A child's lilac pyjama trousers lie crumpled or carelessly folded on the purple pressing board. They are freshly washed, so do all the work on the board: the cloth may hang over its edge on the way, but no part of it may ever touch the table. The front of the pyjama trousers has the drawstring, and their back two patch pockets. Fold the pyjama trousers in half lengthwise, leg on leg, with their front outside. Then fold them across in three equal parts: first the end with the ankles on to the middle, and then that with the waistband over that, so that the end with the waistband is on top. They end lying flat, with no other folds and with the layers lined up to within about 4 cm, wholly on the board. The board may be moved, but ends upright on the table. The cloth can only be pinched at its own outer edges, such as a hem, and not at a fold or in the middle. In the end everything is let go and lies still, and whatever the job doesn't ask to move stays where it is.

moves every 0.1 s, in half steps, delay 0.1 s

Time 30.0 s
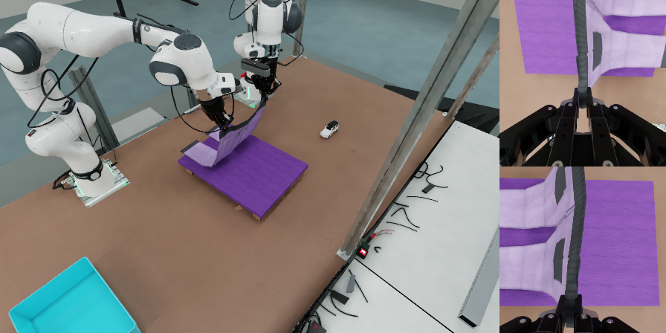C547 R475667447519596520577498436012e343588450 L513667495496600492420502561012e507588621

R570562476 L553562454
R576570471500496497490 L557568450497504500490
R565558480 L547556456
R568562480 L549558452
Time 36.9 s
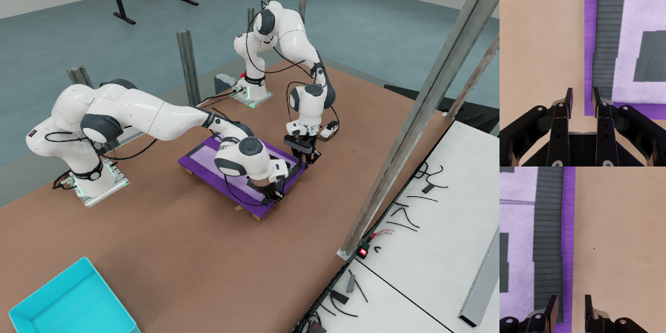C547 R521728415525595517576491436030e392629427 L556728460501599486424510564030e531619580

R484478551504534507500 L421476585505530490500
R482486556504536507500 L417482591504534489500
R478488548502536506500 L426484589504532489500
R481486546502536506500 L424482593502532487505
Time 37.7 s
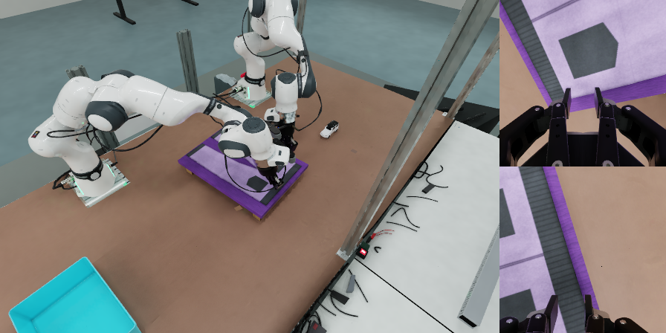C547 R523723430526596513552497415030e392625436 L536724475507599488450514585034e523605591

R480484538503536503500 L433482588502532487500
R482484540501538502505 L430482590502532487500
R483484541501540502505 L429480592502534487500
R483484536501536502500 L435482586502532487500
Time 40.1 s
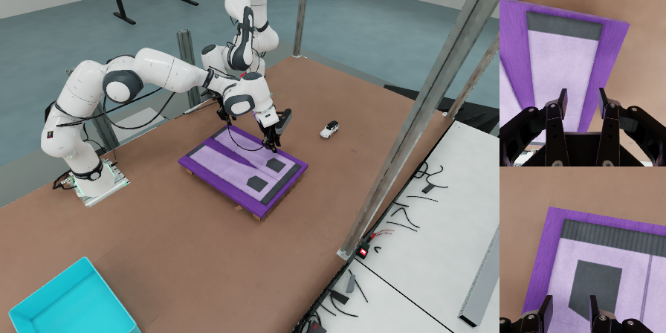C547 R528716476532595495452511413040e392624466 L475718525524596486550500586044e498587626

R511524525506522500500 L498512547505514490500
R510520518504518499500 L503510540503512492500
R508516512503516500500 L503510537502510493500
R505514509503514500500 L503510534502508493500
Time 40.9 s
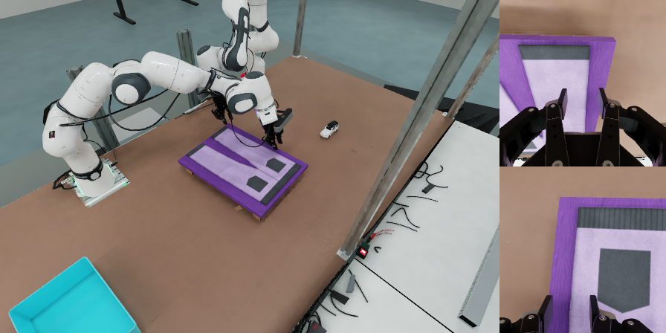C547 R530720485533594494443514419040e394629470 L470720530526596486560496580044e497587627

R503510500504510502500 L504510526502504496500
R500508497501508502500 L505508524
R499506493501508502500 L508508522
R498504491501508502500 L510508521
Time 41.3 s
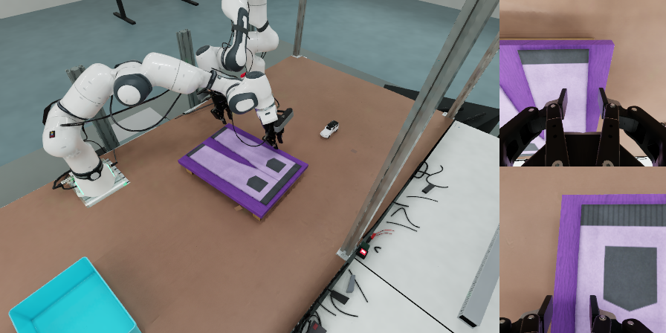C547 R531721486533594494441515420040e395631471 L470721531526596486561495579044e497587627

R498502489503508503500 L510508521
R498502489503506503500 L510508521
R498502491503506503500 L509506519
R499504496 L506502513
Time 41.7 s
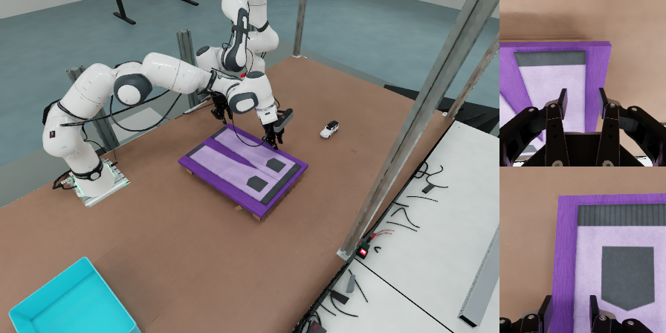C547 R531721485532594492440514422040e395631471 L470722533526596487561494579044e496587627

L504496507
L501492502
L502490499
L502492499
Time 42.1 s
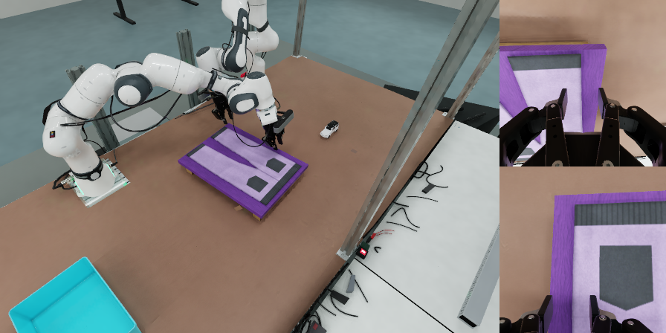C547 R530722485531595493438515423040e395631471 L471723534527595487562493579044e496587627

L502496499
L501498502
hold
hold
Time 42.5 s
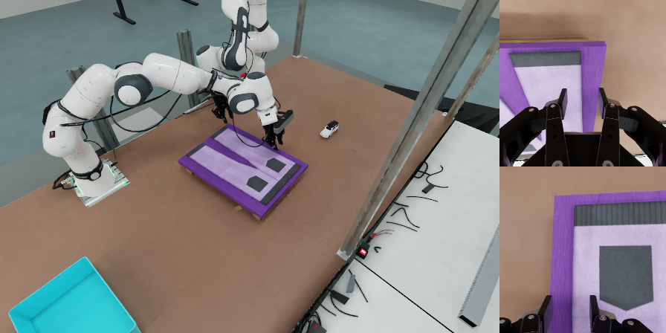C547 R531722485531595493438515423040e395631471 L471722534527595486562494579044e496587629

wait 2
R501518502 L497522497
R503534500 L496538495
R503542500500498500500 L495546494
R508542501 L493554492
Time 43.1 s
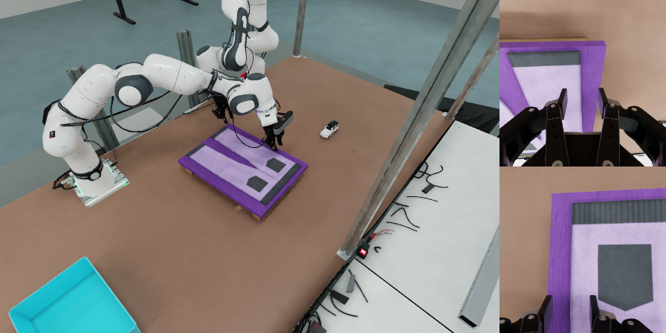C547 R530724485530595493438514423040e395632471 L472723534528595485562494579044e496587628

R513536502 L494554490505498503500
R514528504502496496500 L494550487505498503500
R514522504503496495500 L497544484504498505500
R512514505503496495500 L497532481
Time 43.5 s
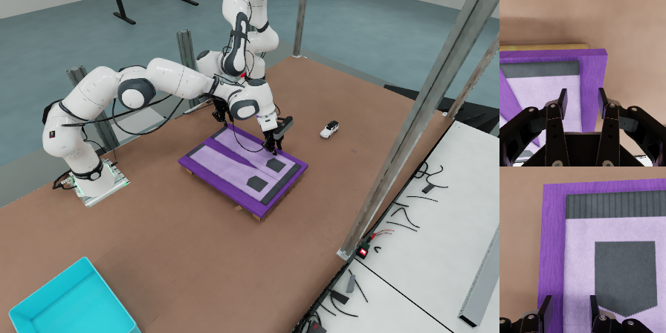C547 R530730484529595492438513423040e397635471 L471728535529595485562494578044e497588624

R513512502502496496500 L500530479
R513512502 L503528479
R514514504 L503530479
R514514504 L501528480
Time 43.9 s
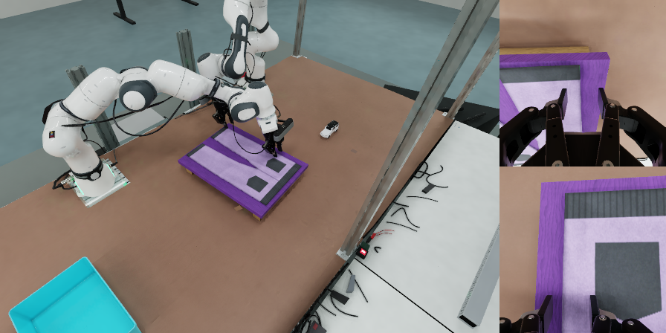C547 R531732484530595493438514423040e397637471 L471731535528595485562494578044e498588621

R512510505502496496482 L500526482503496503477
R511506506502496496482 L500520482503496503477
R510500505502496496483 L498516480503496503480
R508502503 L498514480503498503495
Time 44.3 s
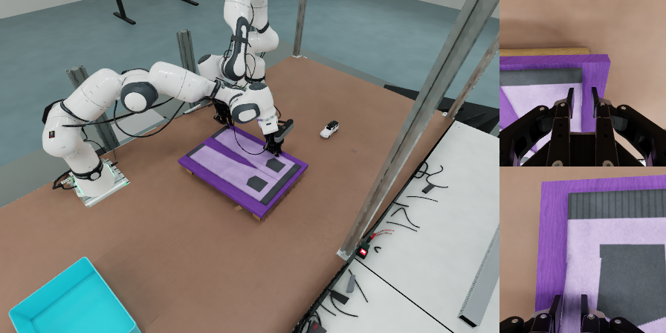C547 R532733484530595493438514423022e398638471 L472732535528595485562494579024e498589619

R507504502 L498514480
R505502503 L500514482
R504500502 L498514489
R501500502 L498510494
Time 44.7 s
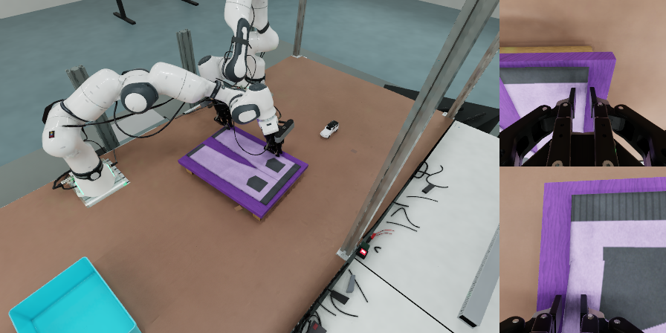C547 R532733484531595493439515422022e398638471 L472733533527595486561494579021e499589617

L497504497
hold
hold
R498500501500500500478 L498500501500500500479
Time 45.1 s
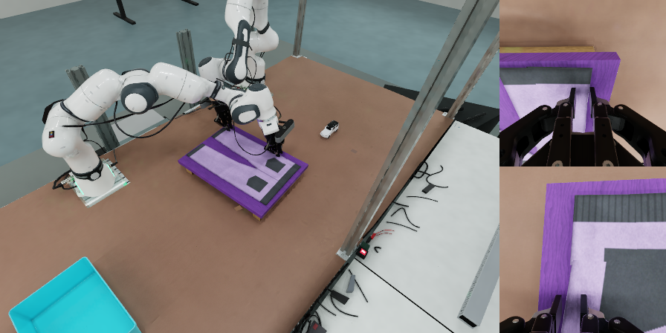C547 R533733484532595494439515422022e398638470 L472734532527595486561494579021e499590615

R498500501500500500478 L498500501500500500479
R498500501500500500479 L498500501500500500480
R497500500500500500488 L494498500498500501487
R499500498500500500488 L496498501500500500488
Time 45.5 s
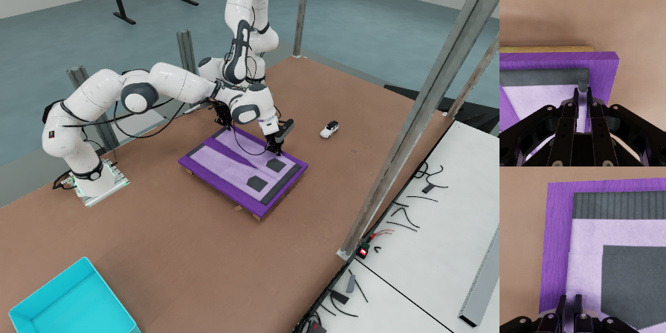C547 R533733485532595494439515422012e398638470 L472734532528595487561493579012e499590615

R499500498500500500488 L497498503500500500488
hold
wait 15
R491458489503500497490 L496460493503500497490
R483416480508500493490 L488422484505500496490
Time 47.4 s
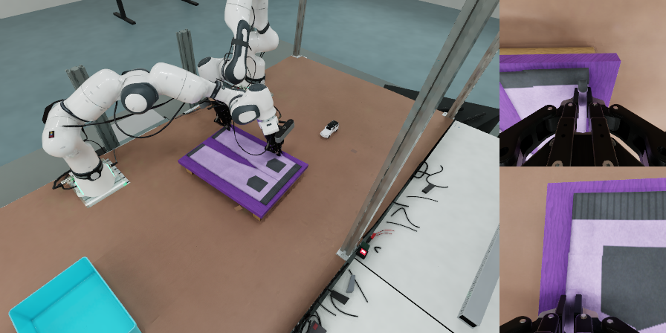C547 R533733484532594494440516422012e398637470 L471734532527595487561494579012e499590615

R470380465512502492490 L481386466508502493490
R453356456515502492490 L478364453506504489490
R437356446515500492490 L470362441508504488490
R426364443515500492490 L463374437509504489490
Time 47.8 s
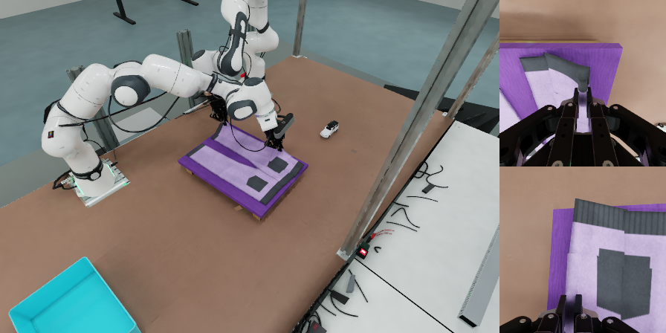C547 R532719479537593498440523423012e393627467 L467721528529595490559490580012e498589619

R418380436513498494490 L452394427512504492490
R414392432513498494490 L447412419513504494490
R415414431512500495490 L443442417516504497490
R419432432510500494490 L445468413516504497490
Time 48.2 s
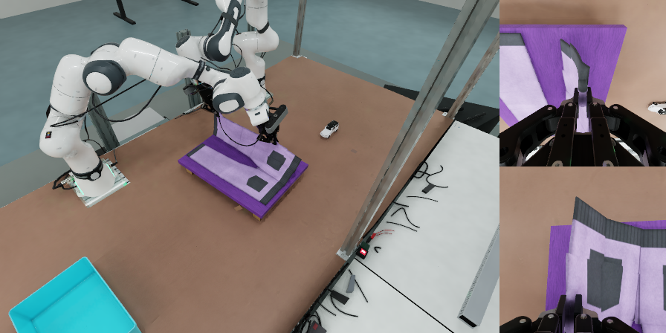C547 R524701469541591504441530425012e382611460 L460702519534594491559486580012e496590618

R425448438509500495490 L453486413513504497490
R428466439509500495490 L458502409512504495490
R429478437509500495490 L458508407512502495490
R432484437509500495490 L459510408509500495490
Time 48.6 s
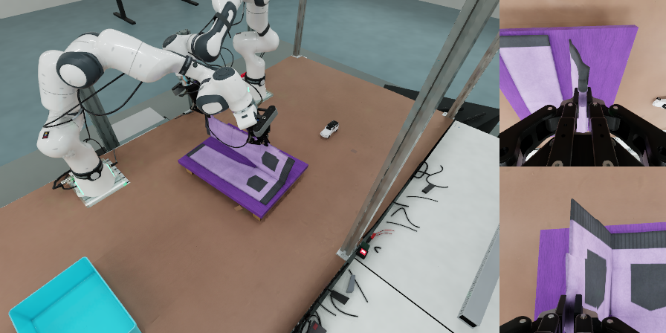C547 R514693458544590509442535426012e372601454 L451698510534594496560482578012e496595605

R432496435508500493490 L466518416508498493490
R434504433508500493490 L474524422506498492490
R435510435506500495490 L482528428506498492490
R438522438506500495490 L489532435505498490490
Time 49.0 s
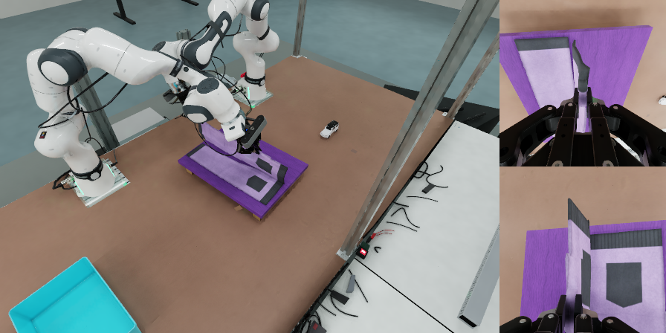C547 R505695447546588512444540428012e365597450 L444700501535594499561478577012e493603592

R440530441505500496490 L497536442503498492490
R445534447505502496490 L501538446503498492490
R456548456 L505542451502498493490
R467558468 L504546454499498493490
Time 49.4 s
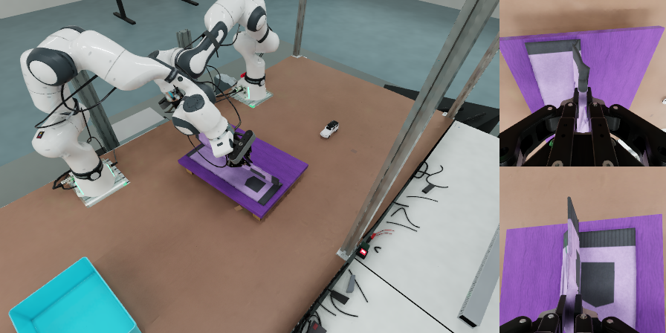C547 R496702437547587514444542429012e362595447 L440705496536593501560475576012e490610585

R476560476 L507544457499498493490
R488564486 L503544455498498494490
R502562493 L498540452498498494490
R510558496 L496536450498498494490
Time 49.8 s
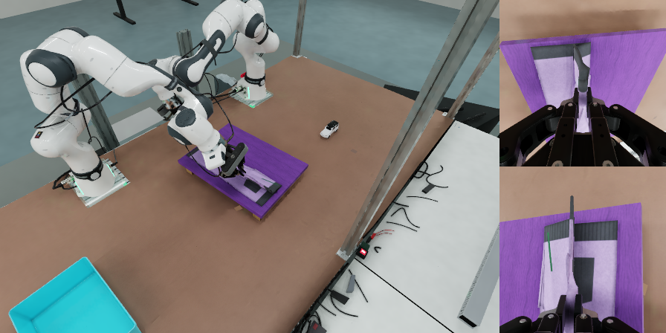C547 R491711433548587515444543429012e363595446 L438711494537593502560474576012e488615581

R516540497 L501526456498498494490
R517524498 L504522456498498494490
R519510497 L506516458498498494490
R519502497 L507514457498498494490
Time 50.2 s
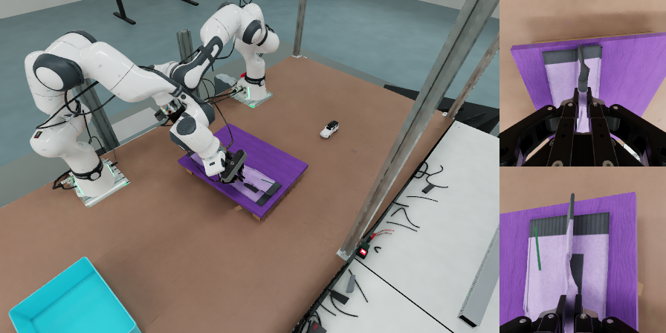C547 R490718433547587514444542429012e366597445 L435715490536593502560475576012e485620578

R520500498 L507512459499498493490
R520500498 L508514461499498493490
R520502498 L508514461499500493490
R520504498 L508514461499500493490
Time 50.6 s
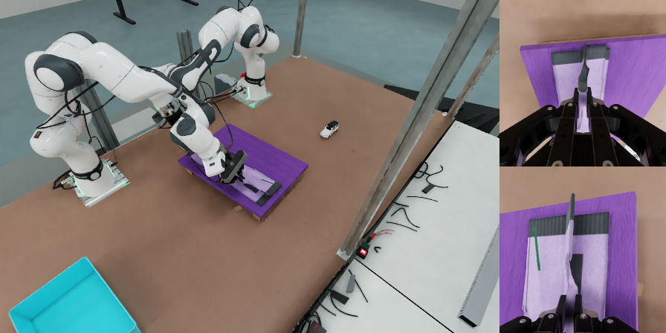C547 R490719433547587514444542429012e366598445 L432716488536593502560475576012e483623576

R519504497 L512514463499500493490
R519502497 L516510467499500493490
R519500497 L522508470499500493490
R520500498 L524506473499502493490
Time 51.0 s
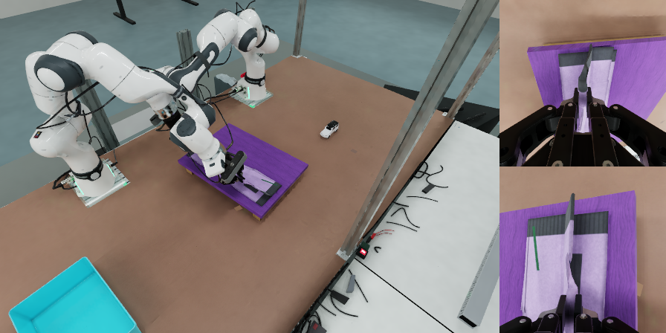C547 R490719433547587514444542429012e366598445 L430717486536593502559475577012e481626575

R520498498 L526504475499502493490
R520500498 L526504478499502493490
R517500498 L520504480
R513500499 L512504487
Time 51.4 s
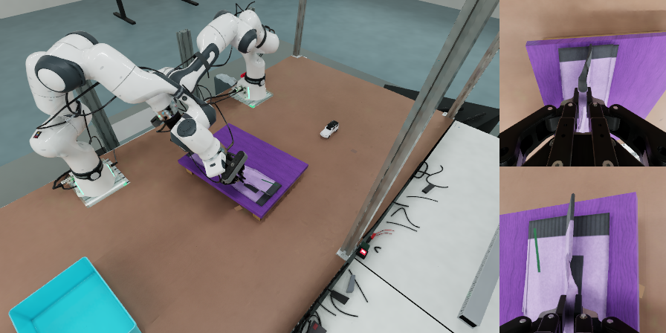C547 R491719433548587514444543429012e367598445 L432717484538592502558475577012e481628574

R507500499 L505502493
hold
hold
hold
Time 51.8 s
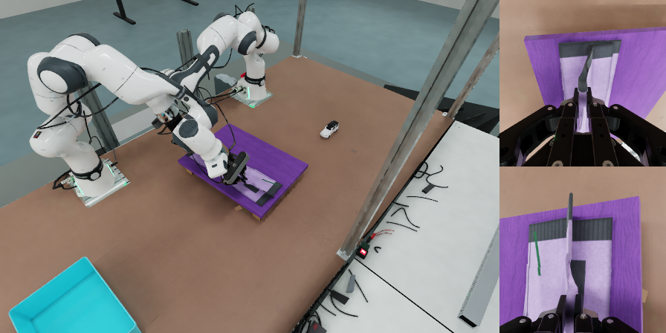C547 R492719433548586515444543429012e368599444 L433718483539592502559474577012e480629573

hold
hold
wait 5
R498498501502498499518 L503498500500500500518
R498498501502498499518 L503498500500500500518
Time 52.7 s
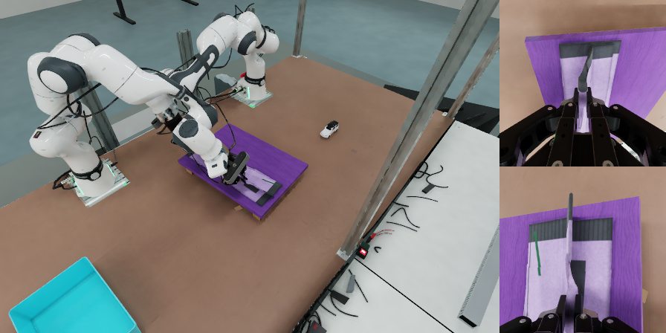C547 R492719433548586515444543429012e368599444 L433718483539592502559474576012e480629573

R497498500500500500518 L503498500500500500518
R497498500500500500508 L501498502500500500508
hold
hold
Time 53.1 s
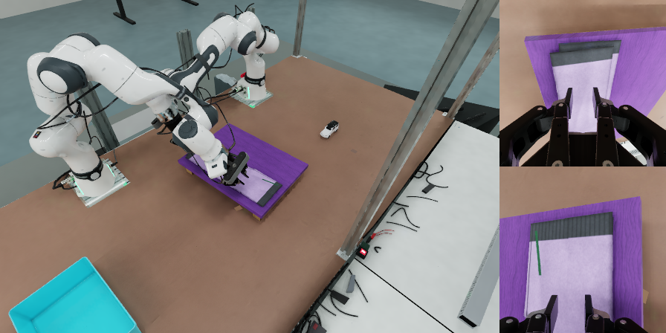C547 R492719433549586515445544429030e368599444 L433718483539592502559474576030e480629573

hold
hold
hold
hold
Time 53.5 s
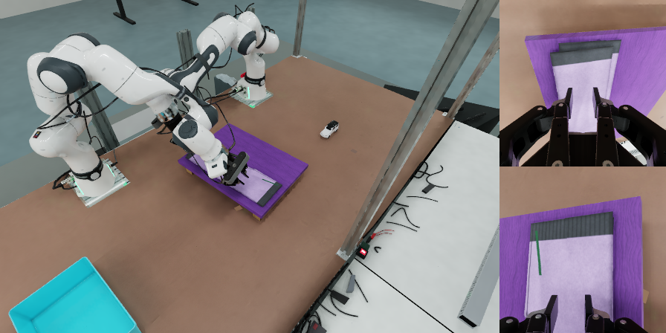C547 R492719433549586515445544429030e368599444 L433718483539592502559474577030e480629573

hold
R483474496 L491476502
R469450492 L480450502
R469454492 L500444521500500503500
R469466495 L517446541499500508500
